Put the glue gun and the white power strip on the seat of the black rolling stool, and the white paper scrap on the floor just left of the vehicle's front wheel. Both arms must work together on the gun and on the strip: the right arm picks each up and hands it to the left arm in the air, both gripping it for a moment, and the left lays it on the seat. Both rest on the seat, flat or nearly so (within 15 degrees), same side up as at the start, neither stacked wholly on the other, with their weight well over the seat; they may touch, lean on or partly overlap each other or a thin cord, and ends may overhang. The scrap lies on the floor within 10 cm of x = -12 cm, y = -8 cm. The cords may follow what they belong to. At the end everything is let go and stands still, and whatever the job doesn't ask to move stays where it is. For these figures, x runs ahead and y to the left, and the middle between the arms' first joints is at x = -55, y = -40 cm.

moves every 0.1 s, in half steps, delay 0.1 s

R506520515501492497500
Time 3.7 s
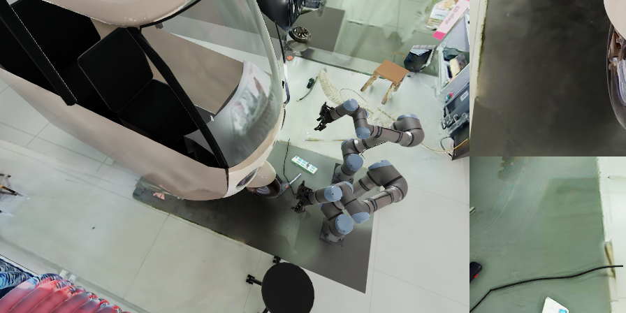C560 R637848513458589517537500593088 L579845368456588517535499594087

R511540530502482495500
R523578558504466491494
R533610582507454487494
R541638602510440484489
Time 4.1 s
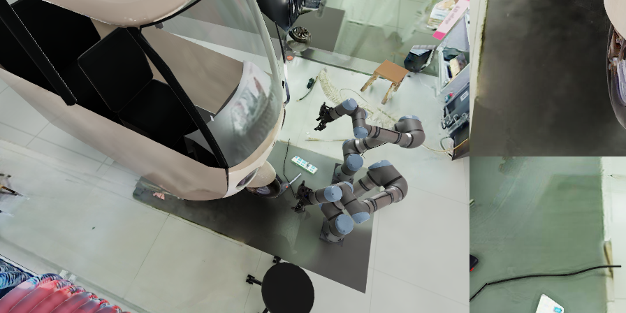C560 R639853518459590514529498596088 L579845368456588517535499594087

R547656618511432481489
R551668626511428481488
R554674632511426481491
R556678635511424481489
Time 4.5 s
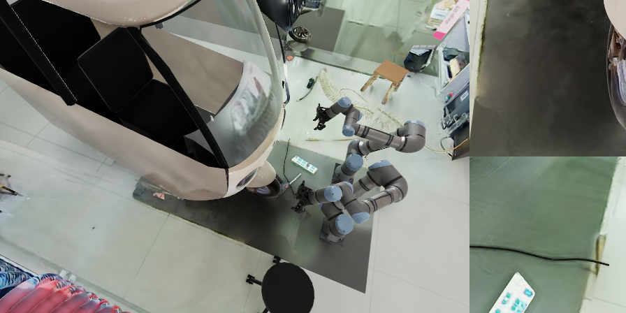C560 R644872532463593507500492600076 L579845368456588517535499594087

R558680634511424481491
R559680636510422479489
R559680636510422479491
R559680636510422479489
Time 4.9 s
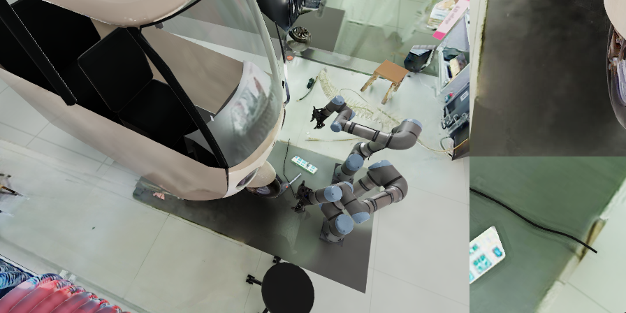C560 R650894548470596501468489594068 L579845368456588517535499594087

R558682634510422479491
R558678634512422480489
R557680637512422480491
R557680637511422478489
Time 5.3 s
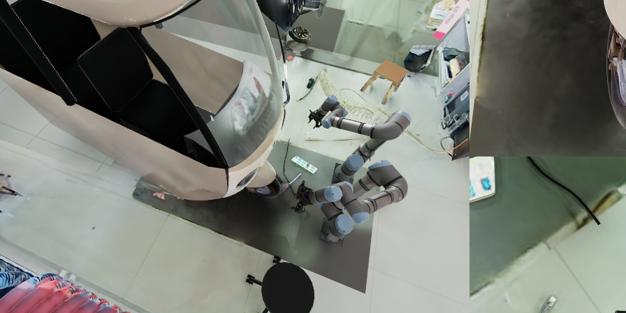C560 R657916565480598497438490578059 L579845368456588517535499594087

R557680637511422478491
R557680637511424478489
R557680637511424478491
R553670630511428481490
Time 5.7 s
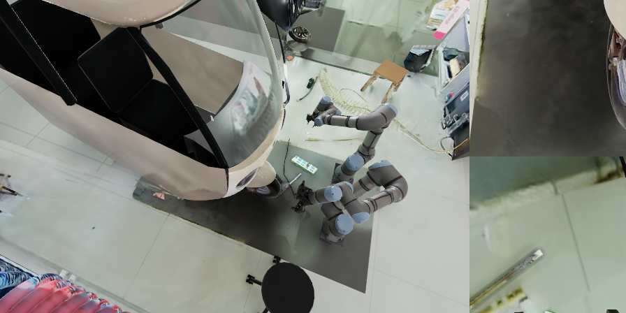C560 R664937581490599497416493553049 L579845368456588517535499594087

R551660622511432481492
R543632602508442485493
R536608583507454487495
R525572557504468491500
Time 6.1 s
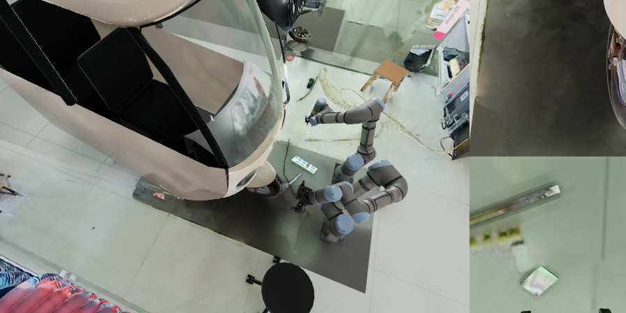C560 R669953594497600499405497531043 L579845368456588517535499594087

R514546536502480495500
R508524520501490497500
R504512512
R503506505
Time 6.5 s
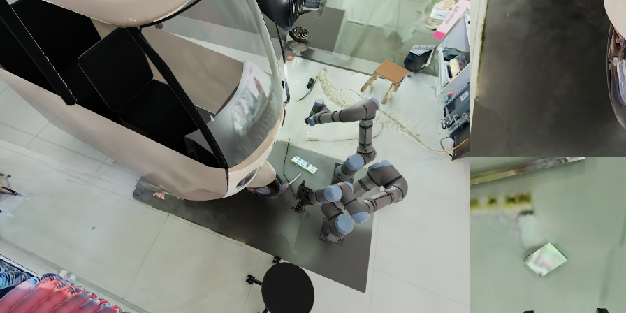C560 R671961599500600500402500520040 L579845368456588517535499594087

R502502504
hold
hold
hold
